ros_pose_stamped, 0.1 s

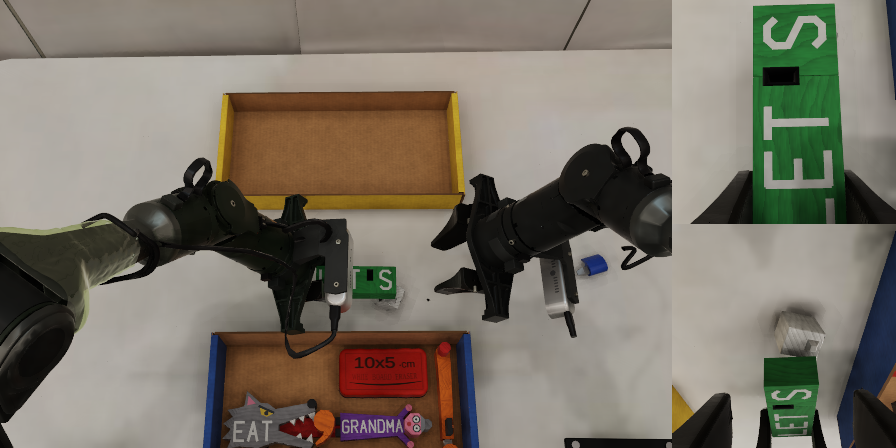R 262 -123 107, -2 54 -84, -100 0 2, 49. L 262 17 56, 0 -50 -87, -100 0 -1, 35. Camera -9 -11 857, 40 2 -92, 0 -100 -2
right_pose: {position: {x: 0.2621, y: -0.1227, z: 0.1071}, orientation: {x: -0.677, y: 0.681, z: 0.206, w: 0.190}}
right_gripper: {position: 0.0492}
left_pose: {position: {x: 0.2620, y: 0.0173, z: 0.0564}, orientation: {x: 0.682, y: -0.684, z: 0.185, w: 0.181}}
left_gripper: {position: 0.0347}

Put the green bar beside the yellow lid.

right_pose: {position: {x: 0.2627, y: -0.1262, z: 0.1092}, orientation: {x: -0.683, y: 0.677, z: 0.198, w: 0.191}}
right_gripper: {position: 0.0498}
left_pose: {position: {x: 0.2619, y: 0.0171, z: 0.0599}, orientation: {x: 0.682, y: -0.684, z: 0.185, w: 0.182}}
left_gripper: {position: 0.0000}
